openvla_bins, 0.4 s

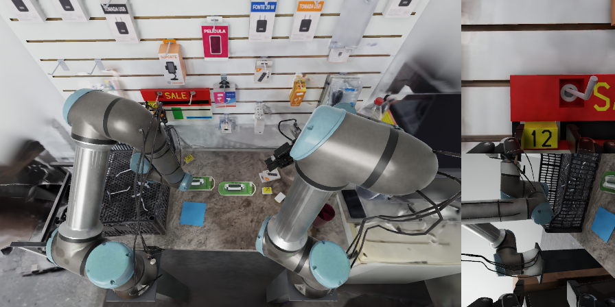R 142 44 915, -86 50 4, 28 42 86, 52. L -335 -211 1088, 0 -83 55, 100 -1 0, 51. Camera 1162, 0 -55 -83

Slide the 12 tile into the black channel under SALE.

128 128 128 128 128 128 151 143 128 128 128 128 128 147
